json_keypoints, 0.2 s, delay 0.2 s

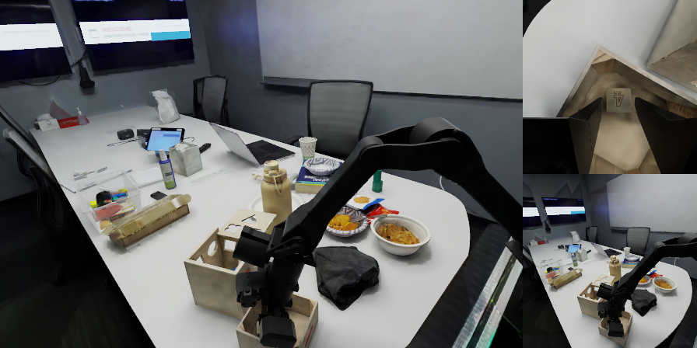R 371 298 42, 21 27 -94, 78 -62 0, 39. Camera 34 534 575, 71 -56 -42, -65 -75 -10
{"arm": {"points": [345.6, 265.5, 154.3, 348.4, 316.0, 41.6, 394.3, 279.4, 41.6]}}

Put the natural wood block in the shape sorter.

{"arm": {"points": [346.7, 268.3, 146.4, 349.4, 318.6, 33.6, 395.6, 281.7, 33.7]}}
